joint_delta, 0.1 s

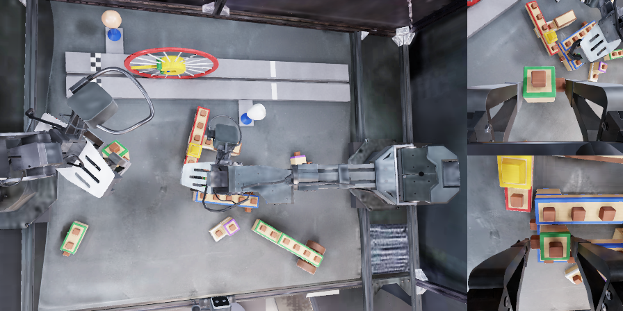R joints 0 32 -17 -1 72 98, -11 41 73, 0 1 -100, -13 -99 -1, 42. L joints 9 -48 44 1 58 -43, 37 234 248, 10 -57 -81, -63 -67 39, 42. Camera -4 197 870, 7 -27 -96, -2 -96 27

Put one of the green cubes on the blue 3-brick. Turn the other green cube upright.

R499496499500501498458 L500500500500500500458
